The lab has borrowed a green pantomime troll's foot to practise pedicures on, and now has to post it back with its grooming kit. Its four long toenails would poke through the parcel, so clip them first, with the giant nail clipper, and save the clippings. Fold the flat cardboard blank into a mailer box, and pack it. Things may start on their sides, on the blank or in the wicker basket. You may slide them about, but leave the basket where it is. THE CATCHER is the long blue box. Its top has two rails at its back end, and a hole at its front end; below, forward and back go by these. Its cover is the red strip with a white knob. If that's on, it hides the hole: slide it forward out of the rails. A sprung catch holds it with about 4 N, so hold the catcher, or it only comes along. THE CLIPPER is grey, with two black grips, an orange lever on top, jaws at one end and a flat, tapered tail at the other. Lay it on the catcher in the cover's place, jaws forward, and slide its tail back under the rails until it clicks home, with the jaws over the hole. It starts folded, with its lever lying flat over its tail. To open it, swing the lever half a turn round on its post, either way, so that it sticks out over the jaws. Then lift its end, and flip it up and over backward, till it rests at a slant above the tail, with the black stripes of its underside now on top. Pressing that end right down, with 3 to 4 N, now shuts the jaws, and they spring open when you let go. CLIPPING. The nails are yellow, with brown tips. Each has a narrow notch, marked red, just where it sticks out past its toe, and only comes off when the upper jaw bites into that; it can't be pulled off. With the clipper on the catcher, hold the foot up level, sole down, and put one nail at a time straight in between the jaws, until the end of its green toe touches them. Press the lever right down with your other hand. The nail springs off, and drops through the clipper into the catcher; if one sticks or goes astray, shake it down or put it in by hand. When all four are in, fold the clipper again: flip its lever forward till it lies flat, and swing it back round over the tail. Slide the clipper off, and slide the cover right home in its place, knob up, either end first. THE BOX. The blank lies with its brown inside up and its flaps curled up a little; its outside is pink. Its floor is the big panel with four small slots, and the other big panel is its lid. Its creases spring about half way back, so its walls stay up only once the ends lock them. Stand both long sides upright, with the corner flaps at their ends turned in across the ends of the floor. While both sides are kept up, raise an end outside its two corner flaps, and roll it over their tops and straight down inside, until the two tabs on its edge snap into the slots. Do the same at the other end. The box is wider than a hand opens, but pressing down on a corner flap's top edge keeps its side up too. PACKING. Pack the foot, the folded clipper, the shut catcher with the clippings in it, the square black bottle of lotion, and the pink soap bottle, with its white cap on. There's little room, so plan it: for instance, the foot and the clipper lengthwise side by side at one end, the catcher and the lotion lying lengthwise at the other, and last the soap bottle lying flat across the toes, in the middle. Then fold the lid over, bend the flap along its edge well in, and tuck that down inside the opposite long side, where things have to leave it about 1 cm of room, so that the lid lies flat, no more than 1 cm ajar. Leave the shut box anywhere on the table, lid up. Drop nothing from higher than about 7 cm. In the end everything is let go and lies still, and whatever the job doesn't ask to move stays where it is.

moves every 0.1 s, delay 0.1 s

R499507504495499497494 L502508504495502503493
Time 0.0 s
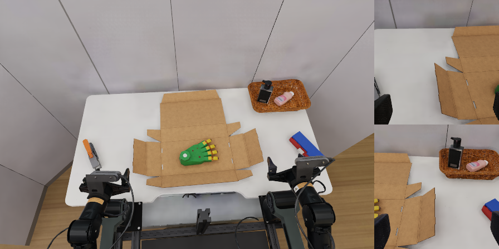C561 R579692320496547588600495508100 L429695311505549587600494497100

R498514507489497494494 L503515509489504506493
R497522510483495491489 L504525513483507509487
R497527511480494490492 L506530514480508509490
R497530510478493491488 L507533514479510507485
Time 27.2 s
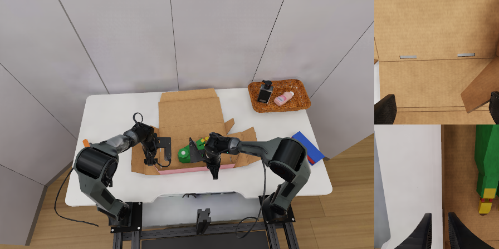C561 R520742329502600499494501600016 L454745346500600503507503400091

R520486512498524504500 L498508492496498501500
R522491513498526504500 L498508492496498501500
R524495512497526504500 L498508492496498501500
R524495512497526504494 L498508492496498501500
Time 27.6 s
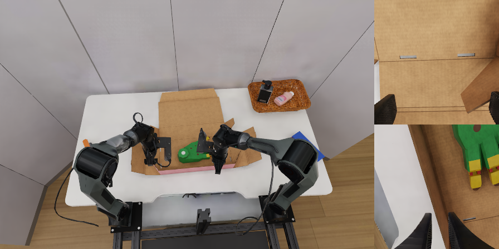C561 R527738333500600497519503598016 L454745346500600503507503400091

R523495512498526505494 L498508492496498501500
R523495513498526505500 L498508492496498501500
R523495513498526505500 L498508492496498501500
R523495513498526504500 L498508492496498501500
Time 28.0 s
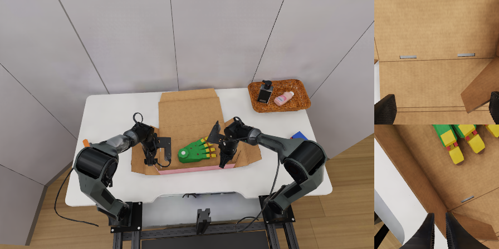C561 R536738337496600493545508589011 L454745345500600503507503400091

R522495513499526504500 L498508492496498501500
R522496513499526504500 L498508492496498501500
R523496514499526504500 L498508492496498501500
R523496514499526504500 L498508492496498501500
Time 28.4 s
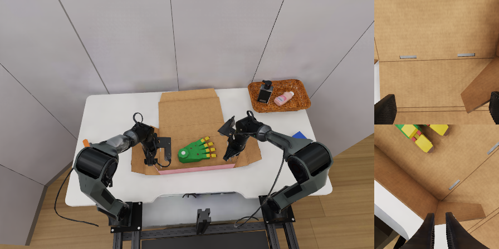C561 R544737341492599492568512572011 L454745345500600503507503400091

R523495514499526504500 L498508492496498501500
R523495514499526504500 L498508492496498501500
R523495514499526504500 L498508492496498501500
R524495515499527504495 L498508492496498501500
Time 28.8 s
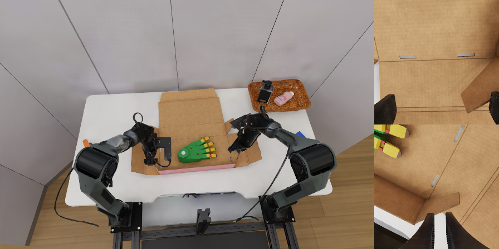C561 R552737346487599492586515550011 L454745345500600503507503400091

R524495515499527504495 L498508492496498501500
R528495515499525505494 L498508492496498501500
R531495515499523506500 L498508492496498501500
R534497513500517508500 L498508492496498501500
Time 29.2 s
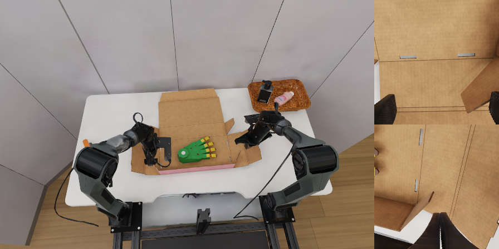C561 R561737350482598494596519522000 L454745345500600503507503400091

R535499511500511509500 L498508492496498501500
R537502509500505511500 L498508491496498501500
R539503508501502512500 L498508492496498501500
R530502506501500510500 L498508492496498501500
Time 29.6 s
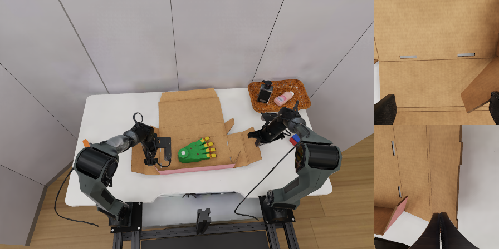C561 R573738352472596495596528508000 L454745345500600503507503400091

R524509505502499508500 L498508492496498501500
R521516505502499508500 L498508492496498501500
R514525505502499507500 L498508492496498501500
R509530507502500505500 L498508492496498501500
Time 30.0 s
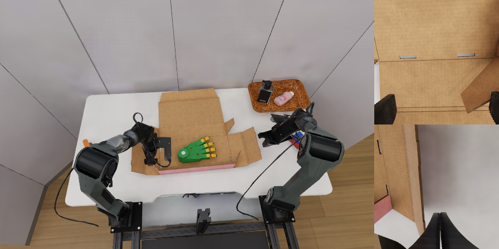C561 R581743352463593493592538507000 L454745345500600503507503400091

R505531508503501504500 L498508492496498501500
R502531506503501503500 L498508492496498501500
R492517504502501505514 L498508492496498501500
R482503503502501507507 L498508492496498501500
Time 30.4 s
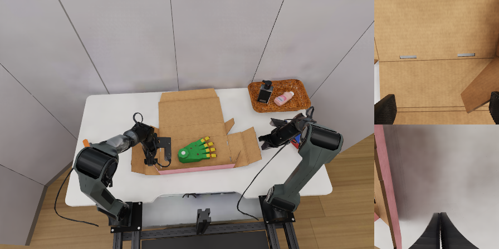C561 R582753353458590493590542508002 L454745345500600503507503400091

R474492502502501508505 L498508492496498501500
R468487501502500509500 L498508492496498501500
R465483500501500512513 L498508492496498501500
R464481500501500514512 L498508492496498501500
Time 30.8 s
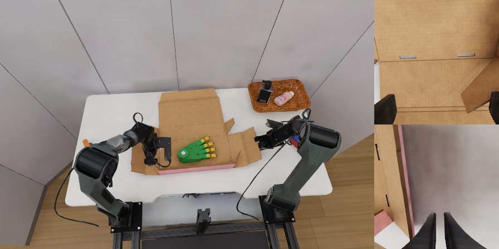C561 R575753353451587493587549506011 L454745345500600503507503400091

R464480500501500516519 L498508492496498501500
R463480499501499517514 L498508492496498501500
R463488499501499519526 L498508492496498501500
R463497499500499521520 L498508492496498501500
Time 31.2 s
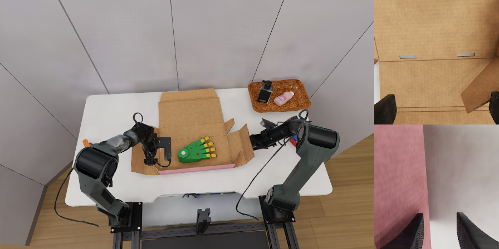C561 R564748353438578493578562505037 L454745345500600503507503400091

R462500498500499518515 L498508492496498501500
R461498497500499514507 L498508492496498501500
R458493497500499503500 L498508492496498501500
R456491497501499495500 L498508492496498501500
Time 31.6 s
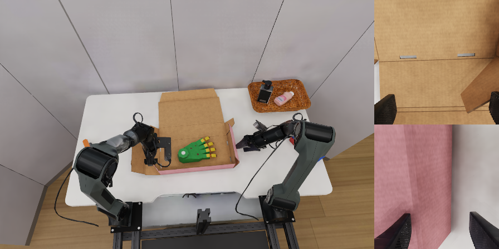C561 R553748352427567492567574505057 L454745345500600503507503400091

R464492498501500491500 L498508492496498501500
R476495499502501486500 L498508492496498501500
R485499500502502482500 L498508492496498501500
R492502501502501478500 L498508492496498501500
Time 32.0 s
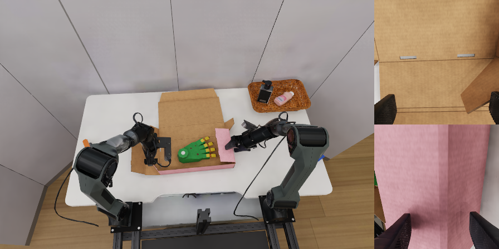C561 R542746351434575492575566506057 L454745345500600503507503400091

R497503501502501475500 L498508492496498501500
R499504502503500475500 L498507492496498501500
R500504504504500474500 L498507492496498501500
R500504506504500475496 L498507492496498501500
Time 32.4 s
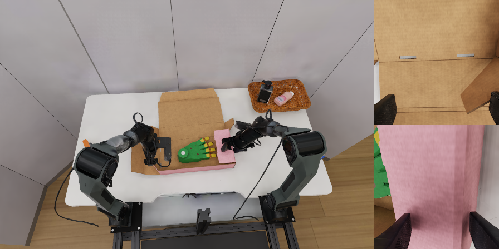C561 R540748349457590493590544506057 L454745345499600503507503400091

R501504507505500475500 L498507493496498501500
R502505507505500476495 L498507493496498501500
R502508507504500476500 L499507493497498501500
R504511506503501481488 L499507493497498501500
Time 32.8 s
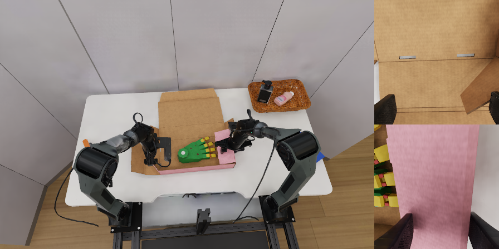C561 R540750349484599495598516509052 L454745345499600503507503400091

R505511506503501486489 L499507493497498501500
R504508505502500492495 L498507493496499501500
R503506505501500496474 L499507493496499501500
R504505505501500499474 L499507493496499501500
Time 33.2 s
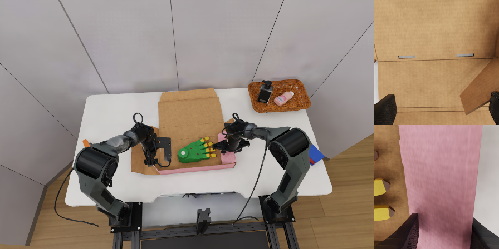C561 R542754349500600497600500508036 L454746345499600502507502400091

R504506505502500500487 L499506494497499501500
R502507504 L499506494497499501500
R504508504 L499506494497499501500
R503507504 L499506494497499501500
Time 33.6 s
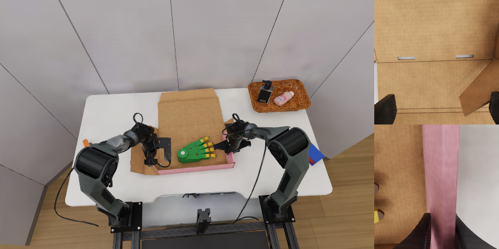C561 R543755349501600498600499508018 L454746345499600502507502400091

R502505503 L499506494497499501500
R501504503 L499506495497499501500
R501503503501499501483 L499506495497499501500
R501503503501499501483 L499506495497499501500
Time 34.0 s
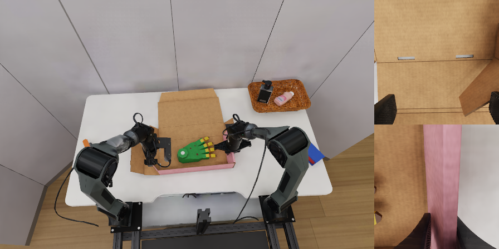C561 R544756350501600498600499508014 L454746345499600502507502400091

R500503503501499501490 L499506495
R499503503501499501492 L500505495
R499503503501499501492 L499505495
R499503503501499501492 L499506495
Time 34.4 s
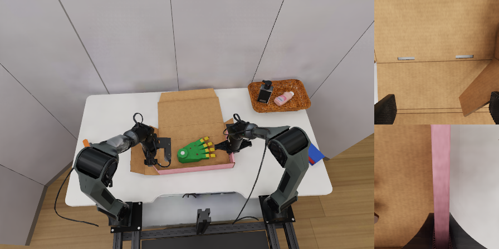C561 R544756350501600498600499508008 L454746345499600502507502400091

R499503503 L500505495
R499503503 L500505495
R499502503 L500506495
R499502503 L500506495
R499503503 L500505496
R499503503 L499505495
R499502503 L500505495
R498502502 L500506495
R498502503501499501514 L499506495
R499503503501499501508 L499505496
R499502503501499501505 L500505495
R499500502 L499506495
R499499502 L499505495
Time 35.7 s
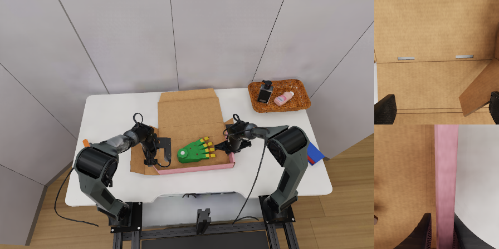C561 R544757350501600498600499509017 L454746345499600502507502400091

R499499502 L500505495
R499499502 L500506495
R496498502501501501513 L500506495
R494498502501501500513 L500505495
R492497502501501500507 L499505495
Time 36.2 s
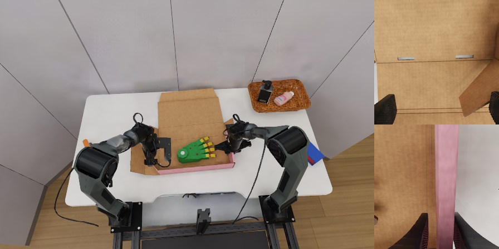C561 R544757350501600498600499509026 L454746345499600502507502400091

R492497502 L499506495
R494496504 L500506495
R496496504 L500505496
R497497504 L499505495
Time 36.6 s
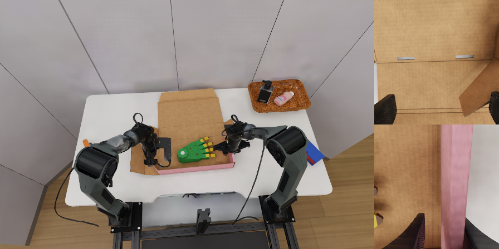C561 R543757349501600498600499509029 L454746345499600502507502400091

R497497504 L499505495
R498497504 L500506495
R498497504 L500506495
R498497504 L500505496
R498497504 L499505495
R498497504 L499505495
R498497504 L500506495
R498497504 L500506496
R499498502 L499505495
L499505495
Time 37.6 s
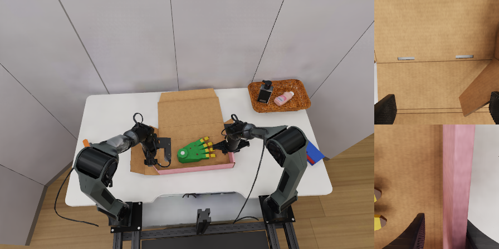C561 R542756350500600499600500508029 L454746345499600502507502400091

L500505496
L500506496
R500489500 L499497495
R500480500 L499488495
R500468500 L504475494
R500460500 L509463495
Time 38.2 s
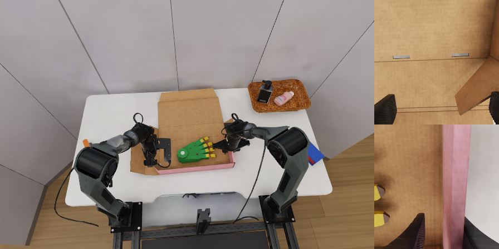C561 R542753351501600499600499508029 L454745343498600499507499400091

R499466500499498500500 L523468494501499499480
R499475500499495501500 L533481489501499499480
R498484500499494501500 L535491488501499499491
R497488501499491501495 L537494487501498499481
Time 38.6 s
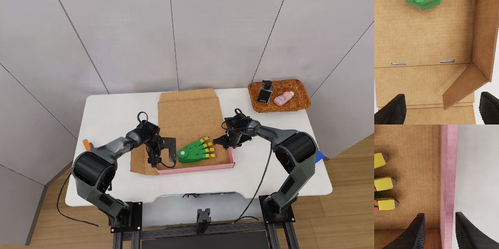C561 R542744352501600499599499511029 L461738340497600499506499400072

R496490503499488501495 L539497487500498499481
R495491505500486501500 L540498486500498499492
R494493506500483501500 L541499485500498499484
R493496506499482501500 L542499484500498499484
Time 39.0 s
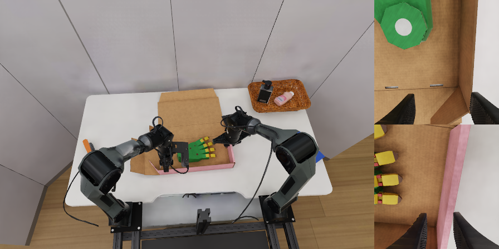C561 R541741353501600500597499524025 L473738335497600500506500400050

R494499504498483500500 L538498487500498499492
R494500505498481500494 L533502489500498499491
R493501506498478500494 L529506490500498499492
R492501508499475501494 L520515494
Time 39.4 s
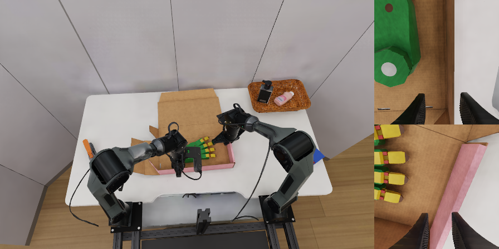C561 R539740356501600500590499543021 L485740330496600500506500400032

R492501508499474501500 L514522499
R491501508498474500495 L510525503501499497500
R491501508498474500500 L506527503
R492501508498475500495 L505525502
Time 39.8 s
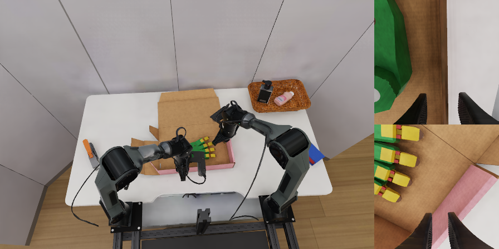C561 R537741360501600500574499567015 L487748329496600499506500400030

R492501508498474501500 L505523502
R492501508498474501500 L505513503500499498484
R492501508499474501500 L505505503500499498484
R492502508499475500500 L505499503500499498478
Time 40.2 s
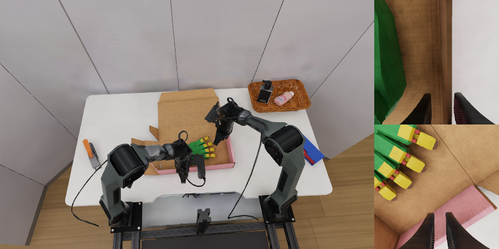C561 R534741363501600500551499586011 L487755329496600499507499400019

R492503508499475500500 L505498503501499498485
R492506508498475500495 L505498503
R492508508498475500495 L505498503
R493512507498478500494 L505498503
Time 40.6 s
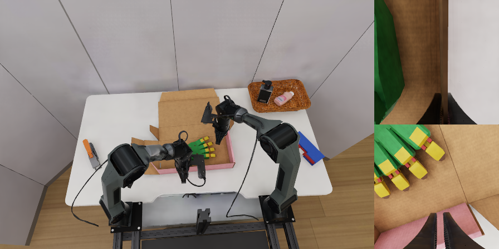C561 R532743367501600500526500597004 L487755329496600499508499400002

R494515505499481501500 L505498503
R494524505499482501500 L505498503
R493531507500481501500 L504498503
R493534508500485502500 L504498503
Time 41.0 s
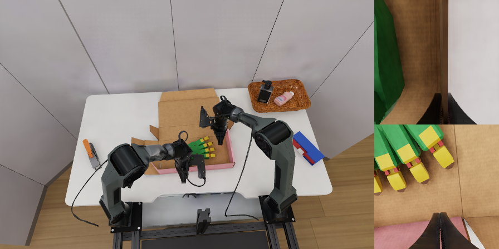C561 R531749368503600498504502600000 L487755329496600499508499400002

R495531507501490502500 L504498503
R496522505501495502500 L504498503
R498518503 L504498503
R500517501 L504498502
